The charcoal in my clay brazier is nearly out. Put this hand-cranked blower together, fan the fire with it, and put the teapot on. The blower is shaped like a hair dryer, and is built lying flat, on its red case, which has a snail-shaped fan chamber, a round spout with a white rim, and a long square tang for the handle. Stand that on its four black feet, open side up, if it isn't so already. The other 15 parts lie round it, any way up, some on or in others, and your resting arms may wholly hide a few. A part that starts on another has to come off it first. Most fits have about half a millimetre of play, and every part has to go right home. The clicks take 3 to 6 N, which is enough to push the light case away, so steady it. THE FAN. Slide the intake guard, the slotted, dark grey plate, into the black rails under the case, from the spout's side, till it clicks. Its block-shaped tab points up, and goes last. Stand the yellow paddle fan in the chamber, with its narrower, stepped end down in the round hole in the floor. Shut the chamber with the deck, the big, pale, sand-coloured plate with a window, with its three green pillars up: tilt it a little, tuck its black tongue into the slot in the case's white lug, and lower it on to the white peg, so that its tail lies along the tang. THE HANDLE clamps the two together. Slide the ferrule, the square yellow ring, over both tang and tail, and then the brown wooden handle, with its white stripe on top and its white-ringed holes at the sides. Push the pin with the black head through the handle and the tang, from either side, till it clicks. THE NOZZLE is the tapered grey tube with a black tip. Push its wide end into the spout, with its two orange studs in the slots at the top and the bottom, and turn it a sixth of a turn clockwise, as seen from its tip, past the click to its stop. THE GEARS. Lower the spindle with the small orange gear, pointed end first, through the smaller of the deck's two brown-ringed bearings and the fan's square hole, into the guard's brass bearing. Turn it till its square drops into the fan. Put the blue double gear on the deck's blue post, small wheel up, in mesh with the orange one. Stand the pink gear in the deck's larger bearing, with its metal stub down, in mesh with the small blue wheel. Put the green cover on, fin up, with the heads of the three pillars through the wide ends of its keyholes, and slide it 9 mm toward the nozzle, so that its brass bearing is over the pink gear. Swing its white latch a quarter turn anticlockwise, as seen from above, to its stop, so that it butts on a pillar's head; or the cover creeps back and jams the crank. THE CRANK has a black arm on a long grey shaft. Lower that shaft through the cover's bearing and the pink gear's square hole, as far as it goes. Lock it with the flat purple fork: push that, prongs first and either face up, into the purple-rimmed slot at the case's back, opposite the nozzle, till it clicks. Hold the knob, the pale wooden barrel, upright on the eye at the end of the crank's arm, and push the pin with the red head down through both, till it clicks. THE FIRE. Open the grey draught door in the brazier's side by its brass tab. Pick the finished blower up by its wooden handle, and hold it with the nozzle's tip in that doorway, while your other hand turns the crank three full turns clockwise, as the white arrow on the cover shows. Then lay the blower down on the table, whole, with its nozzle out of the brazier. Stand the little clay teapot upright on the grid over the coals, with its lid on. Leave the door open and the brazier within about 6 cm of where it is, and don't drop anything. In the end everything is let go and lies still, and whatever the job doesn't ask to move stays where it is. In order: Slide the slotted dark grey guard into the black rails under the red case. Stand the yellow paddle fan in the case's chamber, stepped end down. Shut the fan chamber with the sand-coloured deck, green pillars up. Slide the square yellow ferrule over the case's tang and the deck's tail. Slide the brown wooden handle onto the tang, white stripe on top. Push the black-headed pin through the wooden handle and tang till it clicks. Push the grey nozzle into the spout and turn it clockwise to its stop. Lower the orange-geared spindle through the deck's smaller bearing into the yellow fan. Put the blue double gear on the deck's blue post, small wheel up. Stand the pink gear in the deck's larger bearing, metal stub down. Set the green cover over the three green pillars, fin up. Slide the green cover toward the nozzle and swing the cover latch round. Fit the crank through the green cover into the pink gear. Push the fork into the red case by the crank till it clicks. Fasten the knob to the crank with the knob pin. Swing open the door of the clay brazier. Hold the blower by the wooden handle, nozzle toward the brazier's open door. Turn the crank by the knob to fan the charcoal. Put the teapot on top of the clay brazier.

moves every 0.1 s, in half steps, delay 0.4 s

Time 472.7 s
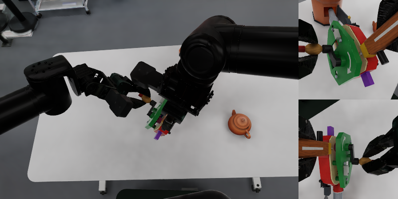C565 R503667307489599509555498583032e573570277 L484679332555583512438550439023e387601267

L482474449
L476486448
L469504451
L467516454
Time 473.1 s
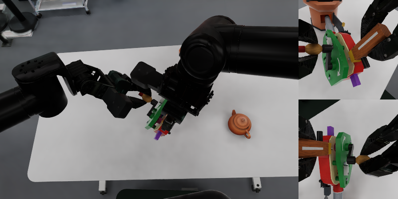C565 R503667307489599509555498583032e573570277 L484670326555582512439550439023e383597263

L467532465
L468544471
L472552486
L476556496
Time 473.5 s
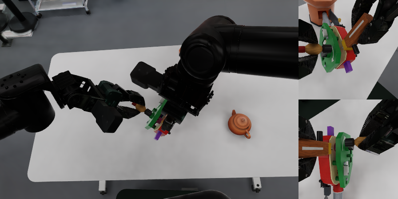C565 R503667307489599509555498583032e573570277 L478669317556582512439551439023e377597256

L486558514
L492556523
L505546535
L512538542
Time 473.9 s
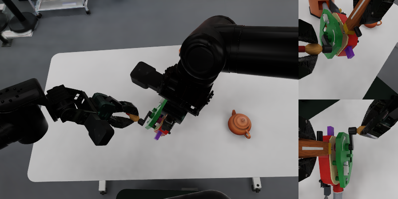C565 R503667307489599509555498583032e573570277 L472678314556582512438551440023e375599252

L521524548
L527514551
L533496550
L535482546
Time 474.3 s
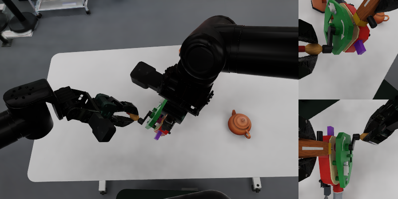C565 R503667307489599509555498583032e573570277 L473687320556582512438550439023e379602257

L535466536
L536454528
L532444515
L526440502
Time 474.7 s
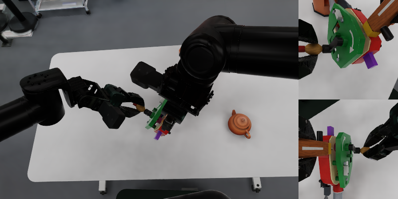C565 R503667307489599509555498583032e573570277 L479688329555582511438550439023e385603265

L516440486
L510440475
L500450464
L491458454
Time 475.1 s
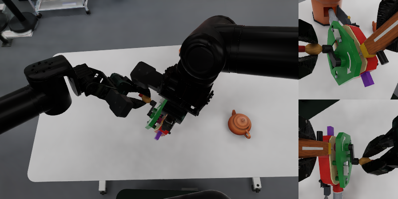C565 R503667307489599509555498583032e573570277 L484679332555583512438550439023e388600267

L480474448
L476484448
L469504451
L467516454
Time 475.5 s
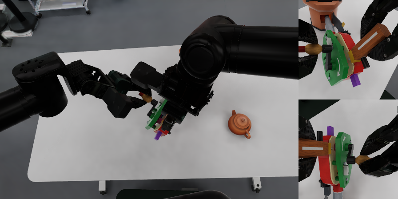C565 R503667307489599509555498583032e573570277 L484671327555582512439550439023e384597264

L467532465
L468542473
L472552486
L476556496
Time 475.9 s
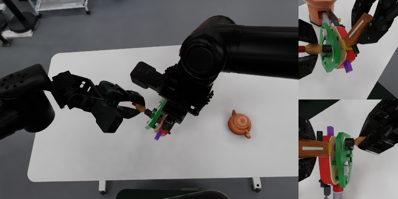C565 R503667307489599509555498583032e573570277 L478669317556582512439551439023e377596256

L484558514
L492556525
L497534518
L505522521
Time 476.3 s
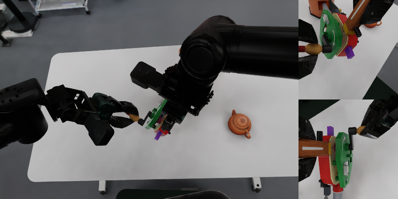C565 R503667307489599509555498583032e573570277 L472678314556582512438551440023e375598252

L510518528
L512518530
L507510517
L508506513
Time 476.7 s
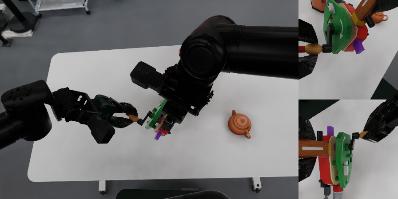C565 R503667307489599509555498583032e573570277 L472685317556582512438550439023e377601255

L510502516
L512502516
L510500516
L508500513
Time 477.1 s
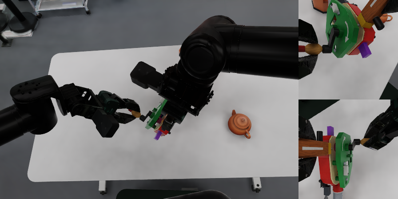C565 R503667307489599509555498583032e573570277 L473688322555582512438550439023e380602259

L510498514
L510498514
L507498509
L501498504
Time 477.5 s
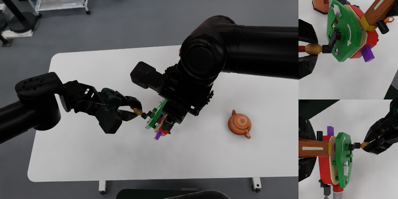C565 R503667307489599509555498583032e573570277 L475689325555583512438550439023e382602262

hold
hold
hold
L515490519
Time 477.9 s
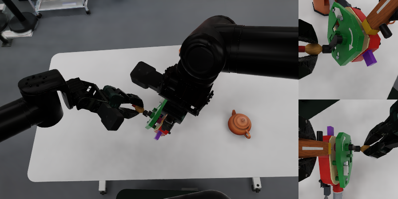C565 R503667307489599509555498583032e573570277 L476689326555582512438550440023e383602263

L531484537
L539468536
L536456530
L528446512
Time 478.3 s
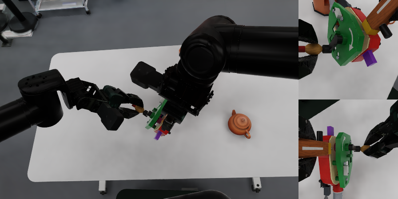C565 R503667307489599509555498583032e573570277 L477689327556582512439550439023e385602264

L524442502
L516440486
L508442475
L498452463
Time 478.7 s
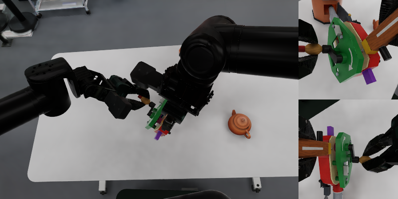C565 R503667307489599509555498583032e573570277 L484682332555582511439550439023e388601268

L491458456
L479474450
L474486447
L469504451
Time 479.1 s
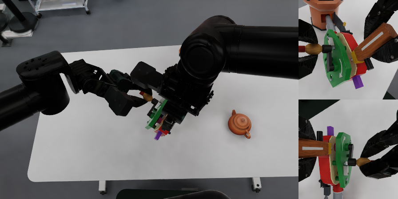C565 R503667307489599509555498583032e573570277 L485671328556582512439550439023e385597265

L467518454
L465532464
L466544470
L472554486
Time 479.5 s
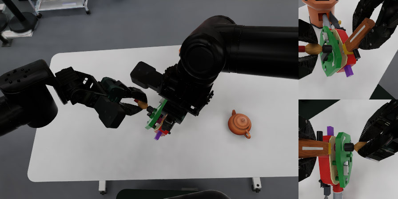C565 R503667307489599509555498583032e573570277 L480668319556582512439551439023e379596258

L479558495
L484558514
L492556523
L504548537
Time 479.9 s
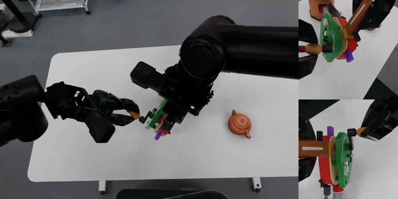C565 R503667307489599509555498583032e573570277 L474675314556582512439551440023e375598252

L512540542
L521524548
L527514551
L533494548
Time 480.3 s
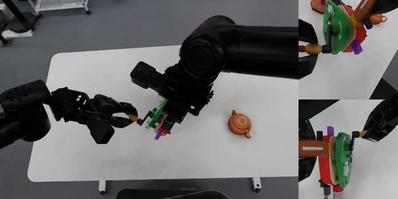C565 R503667307489599509555498583032e573570277 L472686318556582512439551439023e378600256

L535482546
L535466536
L534456528
L528446512
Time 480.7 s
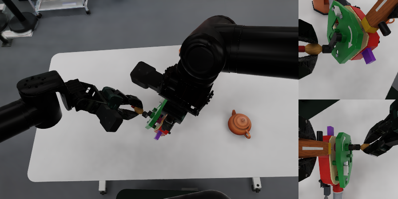C565 R503667307489599509555498583032e573570277 L477689327556582511439550439023e384602264

L526442502
L516440486
L508442475
L496452463
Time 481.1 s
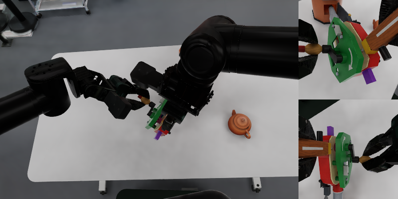C565 R503667307489599509555498583032e573570277 L483682332555582511439550439023e388600268

L491458456
L483474455
L482486459
L483496467
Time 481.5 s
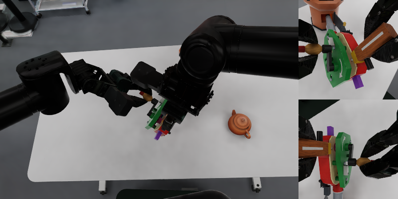C565 R503667307489599509555498583032e573570277 L485672329556582512439550439023e386597266

L489498480
L490504484
L490506486
L490508486
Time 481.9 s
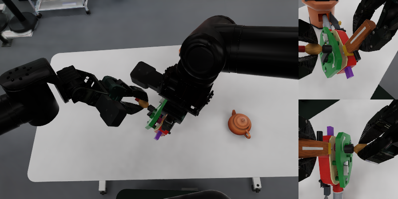C565 R503667307489599509555498583032e573570277 L481668320556582512439551439023e380595260

L492508489
L492510487
L490510486
L490510486
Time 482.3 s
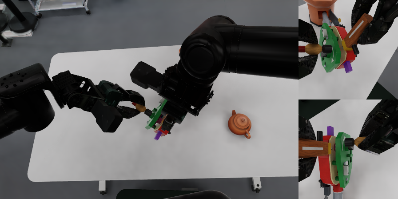C565 R503667307489599509555498583032e573570277 L479668318556582512439551439023e378595257

L495506491
L499504496
hold
hold
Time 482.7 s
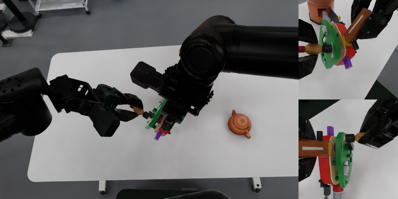C565 R503667307489599509555498583032e573570277 L477670316556582512439551439023e377596255

hold
hold
hold
hold
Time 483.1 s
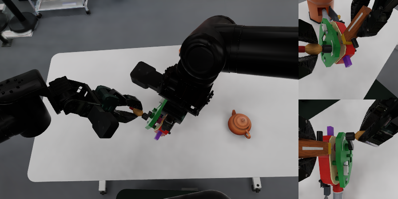C565 R503667307489599509555498583032e573570277 L477670316556582512439550439023e376596254

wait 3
R493500491 L494502487
R487500482 L487502478
R480500471 L481502467
R477500464 L478500462
R477500464 L479500462
R479502466 L481500465
R489500482 L489500478500500500516
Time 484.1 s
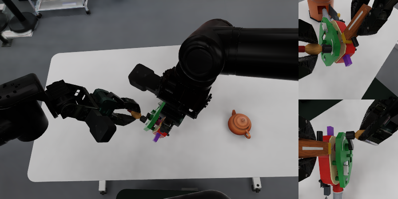C565 R501667304489599509556498583032e572570277 L475671313556582512439551439023e375596251

R495500493 L498500490500500500516
L500500498500500500514
L500500502500500500507
hold
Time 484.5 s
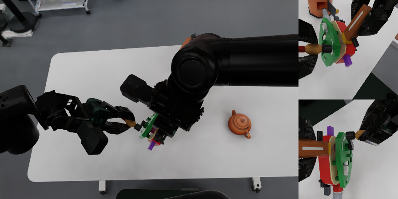C565 R496667297489599509555498583032e571569277 L471671306556582512439551439023e371596245

hold
hold
hold
L492488499
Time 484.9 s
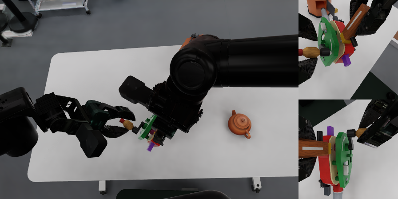C565 R496667298489599509555498583032e570569277 L471671306556582512439551439037e371596244

L484476496
L470454497
L464438496
L473454502
L473454506
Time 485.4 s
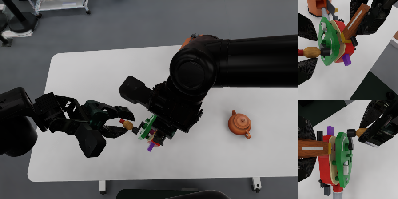C565 R496667297489599509555498583032e570569277 L469669305556582512439550439037e370596242

L465446507
L455434517
Re502512502 L472454514
Re504512503 L472454512
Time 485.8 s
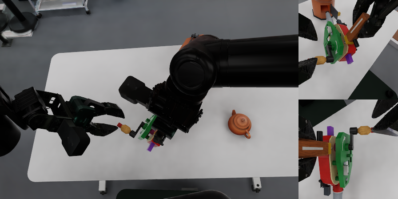C565 R496667297489599509555498583032e570569277 L464660304556582511438550439037e368594236

L464446509
L455434517
L472456514
L472456512
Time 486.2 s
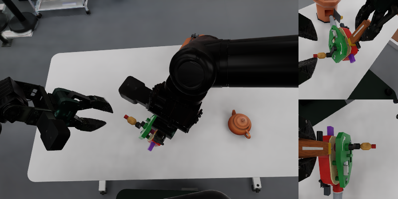C565 R496667298490599510555498583032e570569277 L457651305556582511438550439037e366593232

L464446509
L457436516
L470456512
L476464509
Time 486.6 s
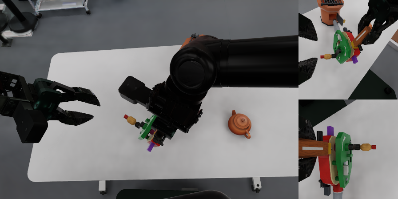C565 R496667297489599509555498583032e570570277 L451642307556582511439550439037e366592230

L477466507
L476464509
L483472505
L487476504
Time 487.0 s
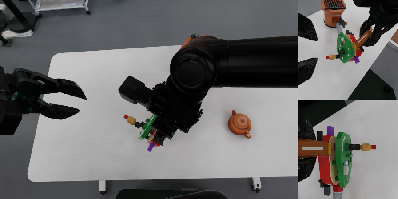C565 R496667297489599509555498583032e571570277 L444633309556582511438550439037e366591229

Re502512502 L489480504
Re502512502 L489482504
L491484503
L491484503
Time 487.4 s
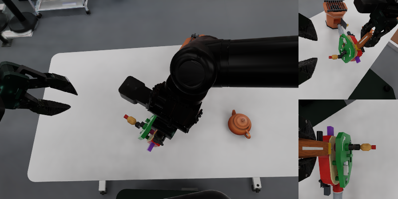C565 R496667297489599509555498583032e571570277 L440628310556582512439550439037e366591229

L491484503
L494488501
L498492500
L500494500
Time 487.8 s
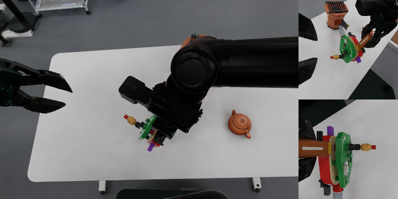C565 R496667297489599509555498583032e571571278 L438625310556582512439550439037e366590229

L500496500
L500496500
L500496500
hold
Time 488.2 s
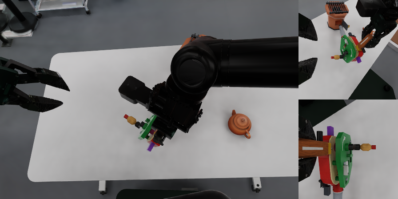C565 R496667297489599509555498583032e571571278 L438624311556582512439551439037e366590229

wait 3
R481518493506490511490
R460536484513482522490
R454546469512480530490
R461548462510480530490
R497550469513490532490
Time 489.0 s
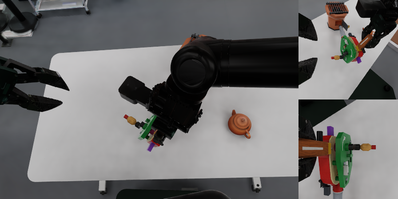C565 R495668299487598512553497585032e573574277 L438624311556582512439551439037e366590229

R523552467513496534490
R540556464511500534490
R537558459511500534490
R532554460511498534490
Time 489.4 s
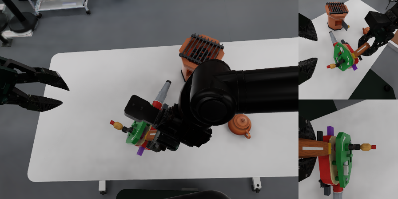C565 R489677295464591520544497590032e586587273 L438624311556582512439551439037e366590229

R530550460509498534490
R528548462509500536490
R530548464511500536490
R527552468511500534490
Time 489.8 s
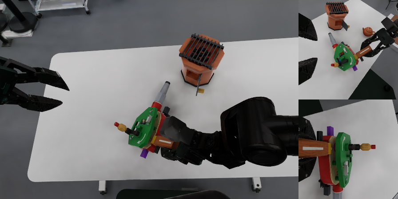C565 R497687292444577530544496590032e607601256 L438624311556582512439551439037e366590229

R525554471511500534490
R520550475511498534490
R518546474508498530490
R509538479505498519490
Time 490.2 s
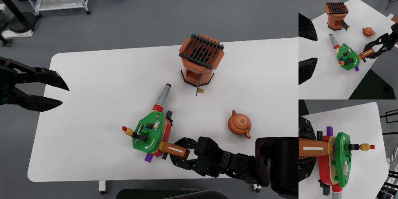C565 R502694289429560537544497590032e617609240 L438624311556582512439551439037e366590229

R505532483504498515490
R500526484504498515490
R500526484504498513490
R496516485501498508490
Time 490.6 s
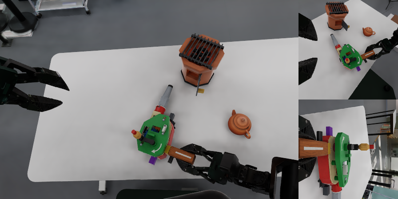C565 R507703287417538541544499590032e616619234 L438624311556582512439551439037e366590229

R496514487501498506490
R496516487503496509490
R498520488502496510490
R498520488502498510490
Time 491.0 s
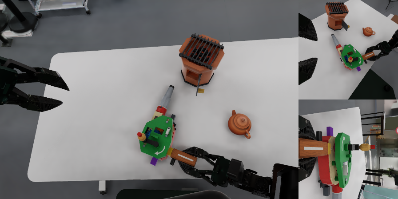C565 R508706286415530543544499590032e613625235 L438624311556582512439551439037e366590229

R498518488501498508490
R496512487
R496508487
R496506489
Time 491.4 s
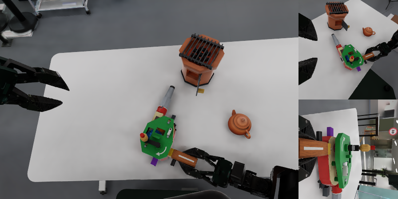C565 R508708286412522543544499590032e610630235 L438624311556582512439551439037e366590229

R496506489
R496506489
R494506487
R496506489
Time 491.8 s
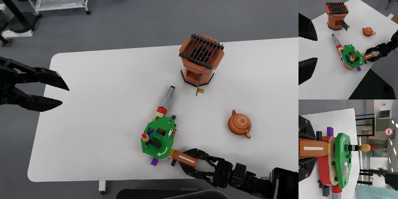C565 R508709286412520543544500590032e608633235 L438624311556582512439551439037e366590229

R495504491
R497504491
R499504494
R499504494
R499502496
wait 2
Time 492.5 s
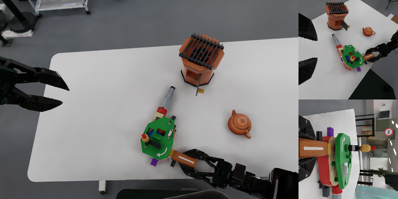C565 R508709285412520543543500590032e608633235 L438624311556582512439551439037e366590229

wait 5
R500500500500500500514
R500500500500500500513
R500500500500500500512
R501494506502502500506
R501494508
R503496509
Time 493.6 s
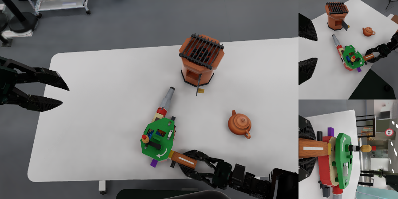C565 R508710283411521541542500591038e608633235 L438624311556582512439551439037e366590229

R503498507
R501498506
R510496500
R517494495
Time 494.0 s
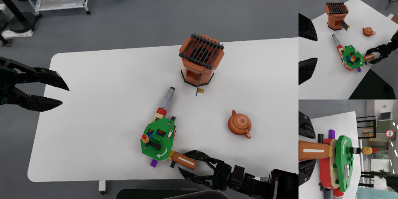C565 R507710283411521541542500591043e608633235 L438624311556582512439551439037e366590229

R530492486
R538488479
R542488476
R536490479
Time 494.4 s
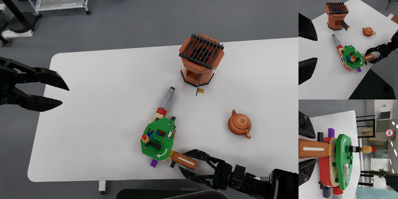C565 R508709284412521542543500590043e609632234 L438624311556582512439551439037e366590229

R529492482
R516496488
R512496490
R512494490
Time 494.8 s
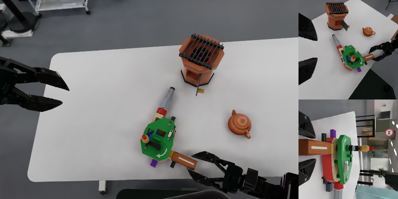C565 R517707280412521542543499590043e612629231 L438624311556582512439551439037e366590229

R516496490
R514498490
R514496490
R514498490
